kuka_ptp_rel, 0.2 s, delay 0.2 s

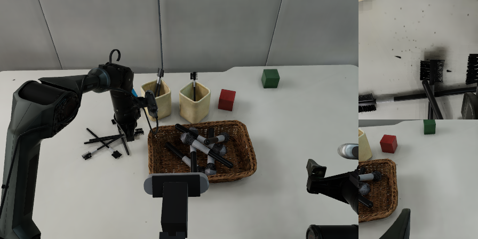R joints 0 -1 -30 -2 64 3, 108 -320 288, 86 -4 -51, -8 -100 -5, 101. L joints -24 127 -91 1 58 52, 393 134 59, 0 0 -100, -98 -22 1, 4. Camera -240 -1 834, 66 -2 -75, -3 -100 0

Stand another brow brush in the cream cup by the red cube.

L: PTP_REL {A1 0.08, A2 0.22, A3 -0.15, A4 0.00, A5 -0.02, A6 0.08}
L: GRIP(0.0)
